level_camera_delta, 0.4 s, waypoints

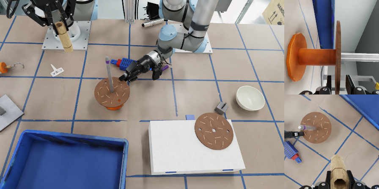R -217 385 440, 0 100 -1, -80 -1 -59, 29. L -51 723 495, -75 4 -66, -2 -100 -3, 26. Camera 813, 5 86 50, 100 -6 0

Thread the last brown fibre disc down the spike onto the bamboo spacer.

R500500500500500500472 L516497514500500500499
